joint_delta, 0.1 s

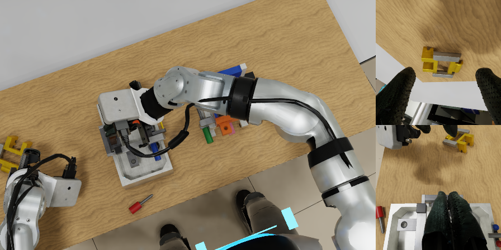R joints -89 -19 79 37 71 23 39, 328 126 151, 4 79 -61, 100 -6 -1, 0. L joints -33 83 -25 -2 34 -17 -65, 328 297 103, 53 12 -84, -70 62 -35, 64. Camera 85 78 951, 24 -10 -97, -38 -92 0

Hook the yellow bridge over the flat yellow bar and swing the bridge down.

L498486480485550514502501
